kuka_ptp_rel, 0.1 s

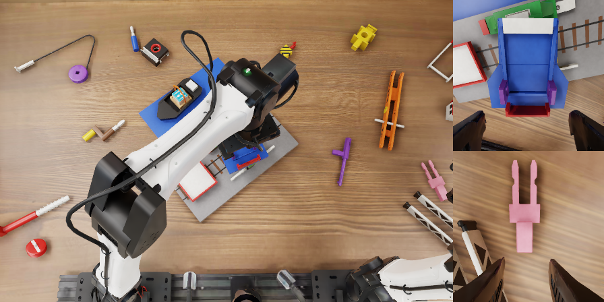R joints -59 98 59 -47 -14 -76, 191 -484 61, 24 7 -97, 30 -95 0, 37. L joints -43 116 104 -78 -1 -67, 287 -8 149, 0 1 -100, 42 -91 -1, 68. Camera 29 21 890, 31 1 -95, -1 -100 -1

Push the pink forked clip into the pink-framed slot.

R: PTP_REL {A1 -0.08, A2 0.05, A3 0.06, A4 -0.05, A5 0.00, A6 -0.08}
R: GRIP(38.4)
L: GRIP(67.6)
